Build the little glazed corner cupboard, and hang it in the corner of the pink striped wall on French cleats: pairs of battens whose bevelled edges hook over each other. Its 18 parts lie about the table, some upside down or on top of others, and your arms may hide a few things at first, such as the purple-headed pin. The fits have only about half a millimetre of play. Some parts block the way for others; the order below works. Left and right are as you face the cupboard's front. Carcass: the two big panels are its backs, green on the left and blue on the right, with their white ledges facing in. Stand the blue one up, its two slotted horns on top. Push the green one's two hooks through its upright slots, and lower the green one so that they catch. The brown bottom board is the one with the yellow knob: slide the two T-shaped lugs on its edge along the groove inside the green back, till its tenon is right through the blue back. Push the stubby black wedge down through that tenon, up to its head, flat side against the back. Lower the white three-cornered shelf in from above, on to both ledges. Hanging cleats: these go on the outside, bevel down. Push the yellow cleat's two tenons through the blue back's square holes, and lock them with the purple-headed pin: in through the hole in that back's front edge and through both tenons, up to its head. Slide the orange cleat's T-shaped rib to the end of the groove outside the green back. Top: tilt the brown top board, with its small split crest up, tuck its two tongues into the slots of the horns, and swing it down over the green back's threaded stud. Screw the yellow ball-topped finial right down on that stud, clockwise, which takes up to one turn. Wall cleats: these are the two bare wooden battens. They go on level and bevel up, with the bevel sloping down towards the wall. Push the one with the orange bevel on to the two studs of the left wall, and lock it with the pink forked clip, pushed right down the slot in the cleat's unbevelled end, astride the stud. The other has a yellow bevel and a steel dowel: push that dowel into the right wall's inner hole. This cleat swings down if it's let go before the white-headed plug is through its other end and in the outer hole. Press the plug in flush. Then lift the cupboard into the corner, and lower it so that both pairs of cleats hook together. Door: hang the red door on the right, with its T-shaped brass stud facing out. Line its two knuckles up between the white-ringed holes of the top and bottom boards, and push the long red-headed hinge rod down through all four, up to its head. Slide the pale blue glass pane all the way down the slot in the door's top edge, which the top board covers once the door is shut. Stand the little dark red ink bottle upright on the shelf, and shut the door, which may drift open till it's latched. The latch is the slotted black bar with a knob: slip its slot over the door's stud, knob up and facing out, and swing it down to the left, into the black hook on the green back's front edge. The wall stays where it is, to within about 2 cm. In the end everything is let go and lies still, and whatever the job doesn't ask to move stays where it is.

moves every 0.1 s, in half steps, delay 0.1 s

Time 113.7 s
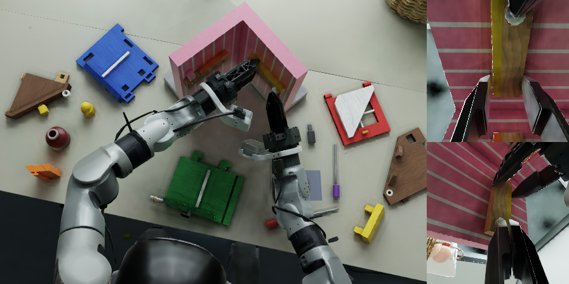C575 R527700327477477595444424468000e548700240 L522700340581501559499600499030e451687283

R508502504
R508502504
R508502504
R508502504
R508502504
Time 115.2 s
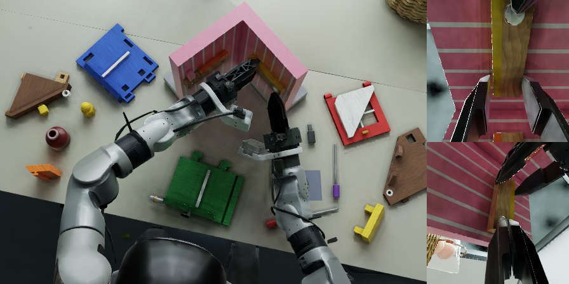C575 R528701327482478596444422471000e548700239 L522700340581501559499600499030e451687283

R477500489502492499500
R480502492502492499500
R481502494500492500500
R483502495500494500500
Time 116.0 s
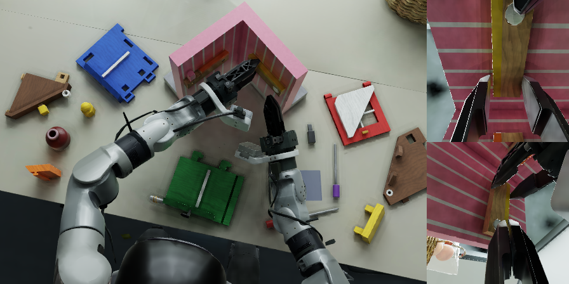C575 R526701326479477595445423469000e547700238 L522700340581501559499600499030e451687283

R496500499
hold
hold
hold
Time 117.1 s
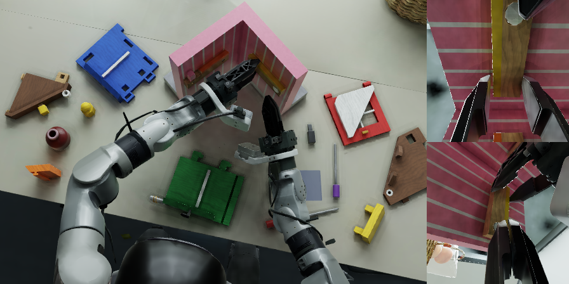C575 R526701326478477595444423469000e547700239 L522700340581501559499600499030e451687283

R514496510
R514494510
R514496510
R514496510
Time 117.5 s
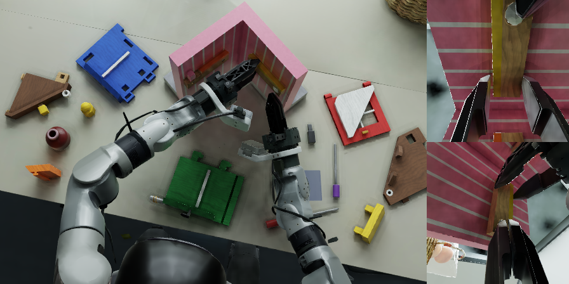C575 R527701327478478595444423469000e548700240 L522700340581501559499600499030e451687283

R512496509
R508494506
R508494506
R508494506
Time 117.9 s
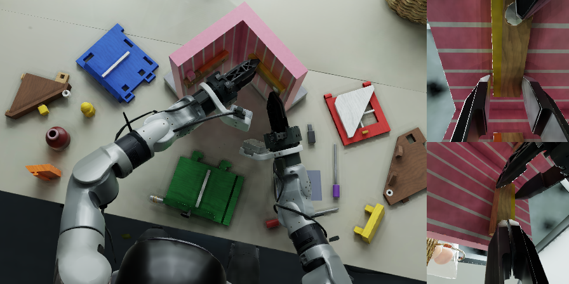C575 R528702328477477595444423468000e548700240 L522700340581501559499600499030e451687283

R508494506
R510494503
R510494503
R510494503
R508494504
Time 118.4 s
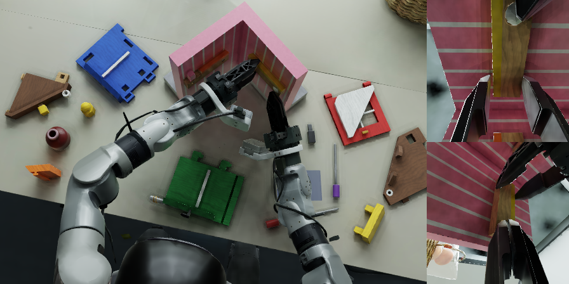C575 R528702328477478595445423468000e548700240 L522700340581501559499600499030e451687283

R507494502
R507494502
R507494502
R507496502
R507496502
R507496502
R507496502
R504496501
R504496501
R506496500
R504496501
R504496501
R504496501
R504496501
R504496501
R504498501
R499498496
R495500493
R490500491
R488506491
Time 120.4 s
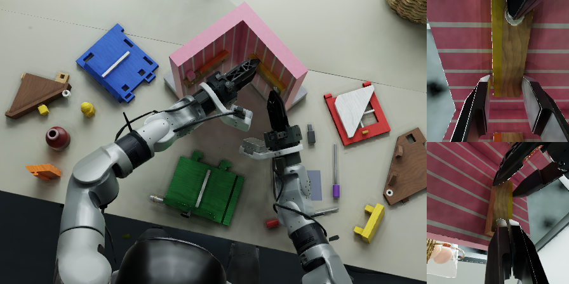C575 R528700328478476595445423468000e548700240 L522700340581501559499600499030e451687283

R483508489
R480510486
R478512486
R479516488495494498500
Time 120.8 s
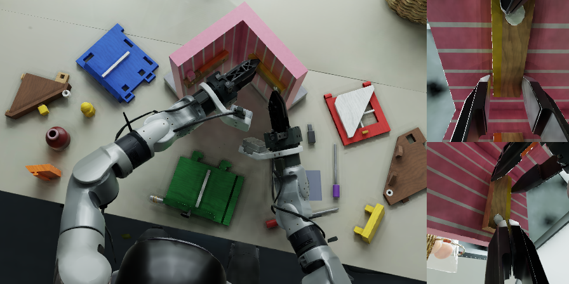C575 R529699327482475595444423469000e548700240 L522700340581501559499600499030e451687283

R478518491495492498500
R476518492495492498500
R476520492496492499500
R476520492496492499500
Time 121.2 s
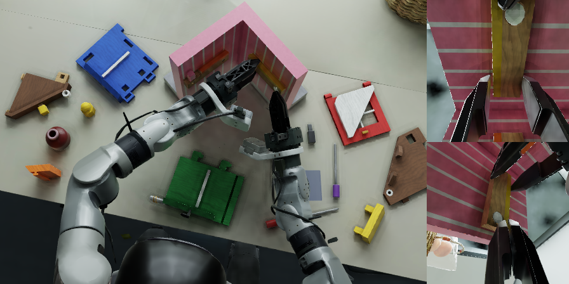C575 R529699327482475595443423470000e548700239 L522700340581501559499600499030e451687283

R476516493496490499500
R482512496496492499500
R489508498
R495502498
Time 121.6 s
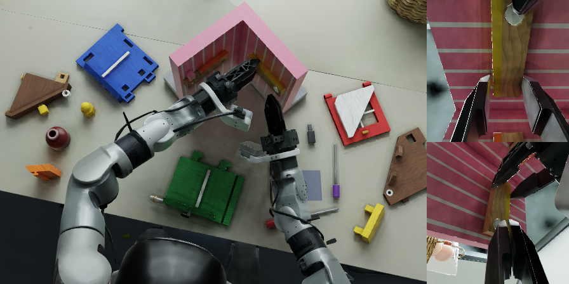C575 R526701326479477595444423469000e548700239 L522700340581501559499600499030e451687283

hold
hold
hold
hold
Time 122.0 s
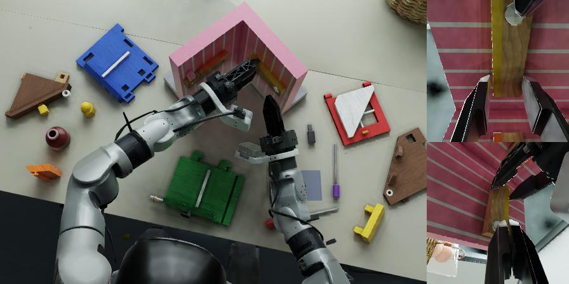C575 R526701326478477595445423469000e548700239 L522700340581501559499600499030e451687283

R499502503501502496500e501498504
R498504505499508485500e505492513
R501504508501514472500e511484524
R506500506504520464500e514478529
R511498500507520466500e512478528
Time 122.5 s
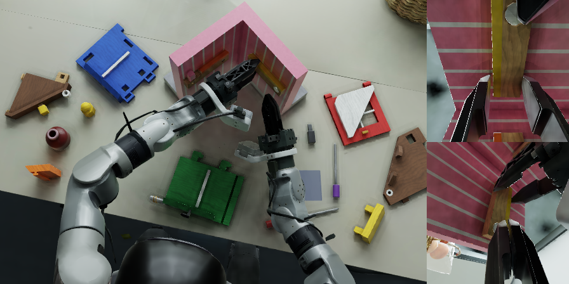C575 R526701327481480596433431472000e549698241 L522700340581501559499600499030e451687283

R512498498506516475500e509484520
R509500497504510486500e504490511
R504500501502504495500
R504498501
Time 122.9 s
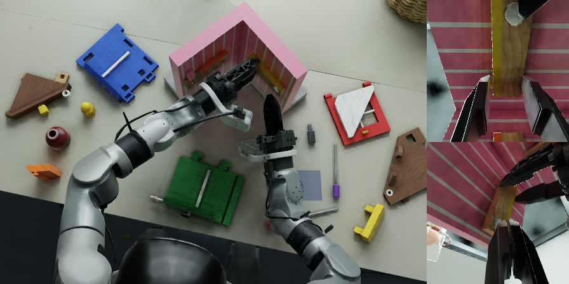C575 R526702326485480597425439475000e550696244 L522700340581501559499600499030e451687283

R507496502
R505494502
R503494503
R503496503
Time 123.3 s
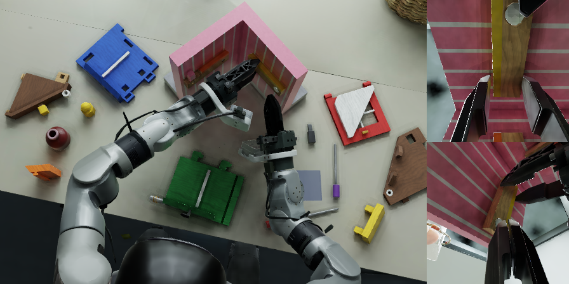C575 R527701326485479597425439475000e550696244 L522700340581501559499600499030e451687283

hold
hold
hold
hold
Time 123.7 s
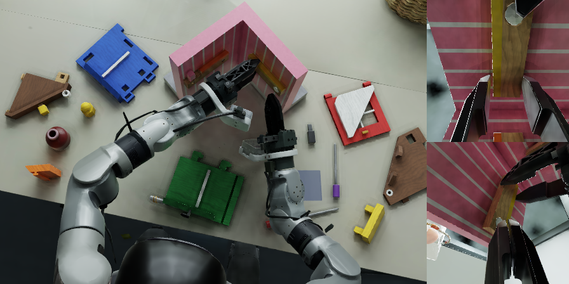C575 R527701327485479597424439475000e550696244 L522700340581501559499600499030e451687283

L500500500500500500535
L502500499500500500535
L500502500500500500530
L500502500498500501511
hold
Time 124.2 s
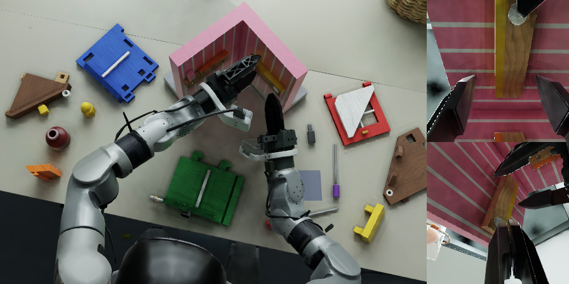C575 R527701327486479597424439475000e550696244 L522700340581501559500600499064e451687283

hold
hold
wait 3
L487500492
L477500483
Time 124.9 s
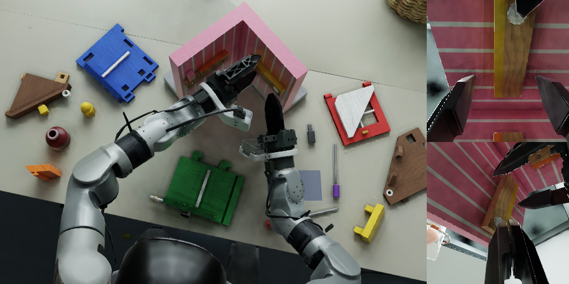C575 R527701327485479597424439475000e550696244 L522700340581501559500600498064e450687283

L474500480502500499500
L484500484
L487500488
L485502488
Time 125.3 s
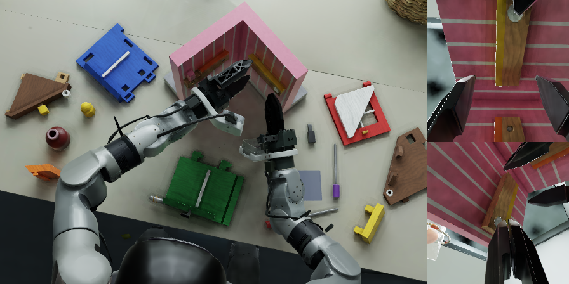C575 R527701327485479597424439475000e550696244 L519700338581501559501600498064e445687282

L483502489
L485502488
L485502488
L483502489
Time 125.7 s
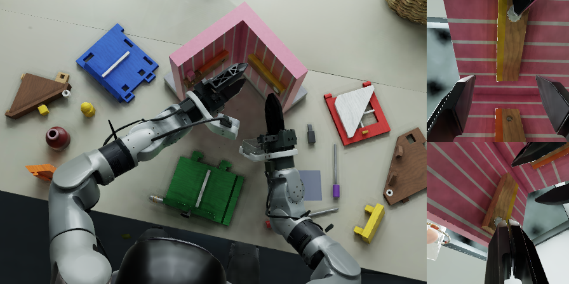C575 R527701327485479597424439475000e550696244 L516699335581500559501600498064e442688280

L487502492
L492502496
L497504499
L497506499
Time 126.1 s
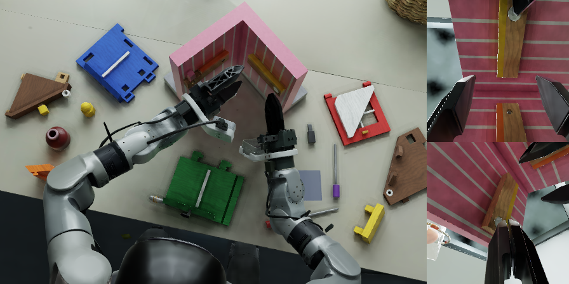C575 R527701327485479597424439475000e550696244 L515699335581500559501600498064e440688280

L497506499
L497504499
hold
hold
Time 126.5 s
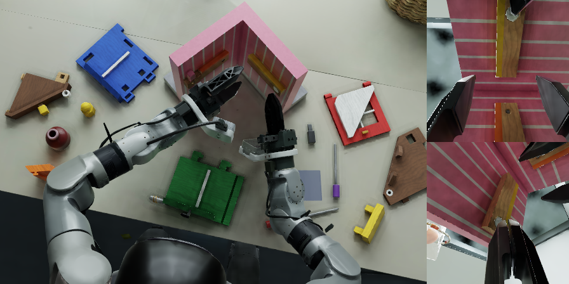C575 R527701327485479597424439475000e550696244 L515699334581500559501600498064e440688280

hold
hold
R497498486487494505500 L481506490495494515479
R497496473474488509500 L465508478486490526479
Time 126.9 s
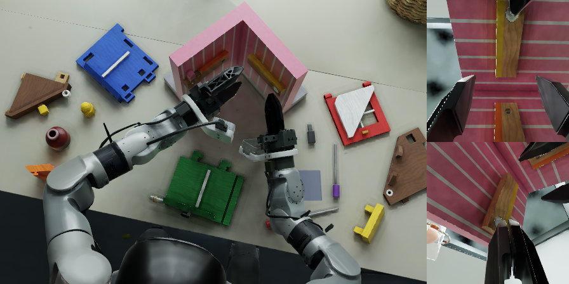C575 R527701327485480597424439476000e552695244 L514700334580502559499600498061e439688279

R491496463462482513500 L453508470482486534487
R480502461457480517500 L456506467482486534500
R479502459457480517500 L454510467480484535500
R482500460457482517500 L453510468481484536500
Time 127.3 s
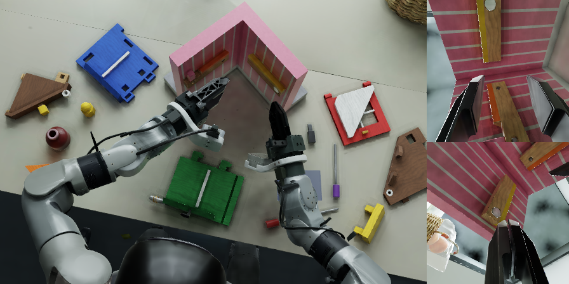C575 R528700321478498598430431483000e560686239 L506702330573524564479597487044e432685277

R485498459459482517500 L451512471481486536500
R485498459457482517500 L450514473484486538500
R485496459459482517500 L448518474482486538500
R485496459460482518500 L446518474482484538500
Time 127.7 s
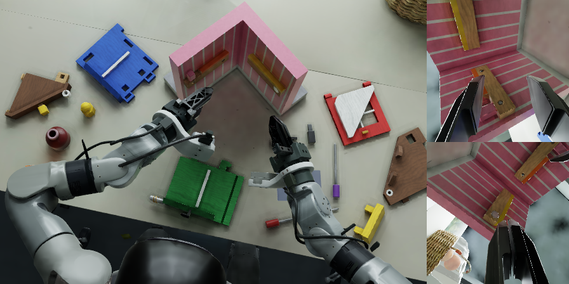C575 R527699313466522592437423495000e567674234 L496704324557549566458586472044e427679277

R485498459460482518500 L445518477482484538500
R488496460457482517500 L443520478482484538500
R488494460457484517500 L440522481482484538500
R489496457457484517500 L439522483480484541500
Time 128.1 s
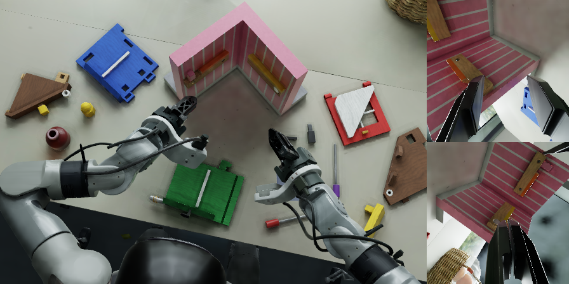C575 R526697307455539580443418508000e568664231 L486707320538567564443571459044e427674278

R489498457457484517500 L438522488480484541500
R494498458457484517500 L435524489480484541500
R495496457457484517500 L430526495480484541500
R497496456457486517500 L430526499480482541500
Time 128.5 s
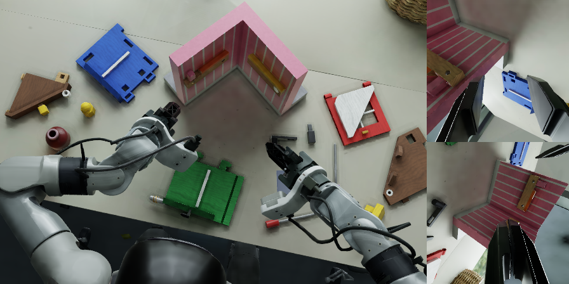C575 R523697299443553564449417523000e568658229 L476710318516580557433551447044e427670279

R498494458457486517500 L428526506480484541500
R498492458457486517500 L426528511480484541500
R498490458459484517500 L421530522480484541500
R495492457459484517500 L419532529479482542500
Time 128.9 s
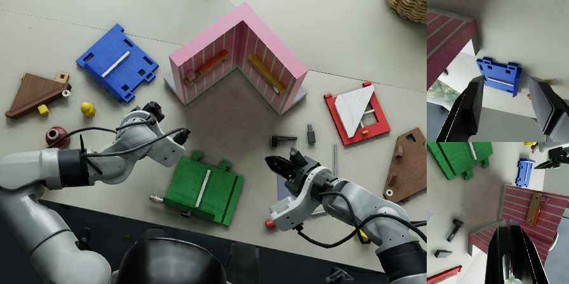C575 R523696292434561544452421538000e568657230 L464713320492587549428529436044e428667280

R498494471470490513500 L444522522485488529500
R500494477474494511500 L447520531489490523500e514482510
R500494477476494511500 L444522541488490521500e517482511
R498494477475492513500 L437526550487488524500
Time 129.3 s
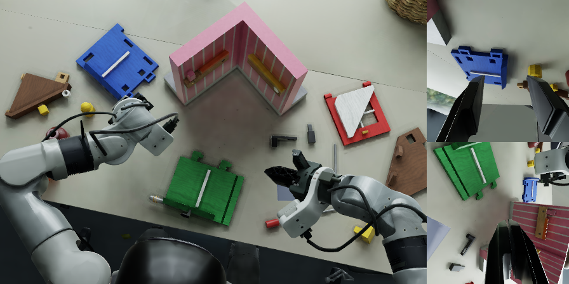C575 R522695287429564529453426547000e568658232 L456716326475587543429514431044e430666282

R498494484482496510500 L452524532489490517500
R500496494490500508500 L461514533493494511500
R502496499 L470510534496496508500
L475510537498496507500
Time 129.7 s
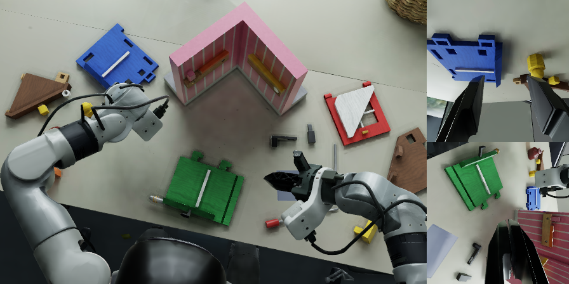C575 R522694284426563522454428551000e568658233 L450719331468587537430505428044e433665283

L476508530498496505500
L478504527499496504500
L480502522
L483500519499496504500
